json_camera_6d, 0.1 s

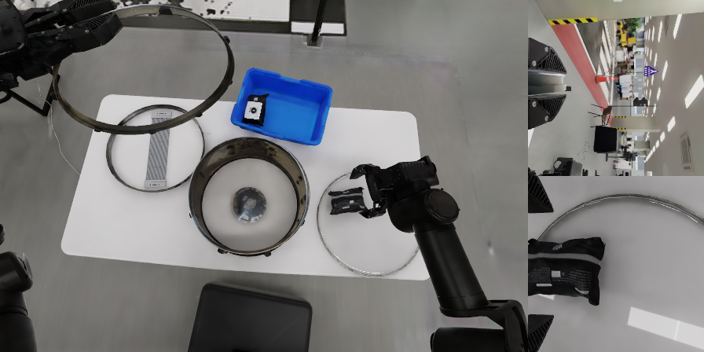R 287 64 809, -20 31 93, 16 95 -28, 104. L -235 -244 388, 90 -40 14, 43 88 -23, 24. Camera 861, 0 -28 -96
{"right": {"position": [0.287, 0.064, 0.809], "rotation": [0.966, -0.091, 0.244, 0.160, 0.946, -0.282], "gripper": 0.104}, "left": {"position": [-0.235, -0.244, 0.388], "rotation": [0.033, -0.264, -0.964, 0.427, 0.876, -0.225], "gripper": 0.024}}

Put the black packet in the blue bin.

{"right": {"position": [0.287, 0.071, 0.824], "rotation": [0.967, -0.083, 0.239, 0.151, 0.947, -0.282], "gripper": 0.095}, "left": {"position": [-0.235, -0.244, 0.389], "rotation": [0.033, -0.262, -0.964, 0.427, 0.876, -0.223], "gripper": 0.000}}
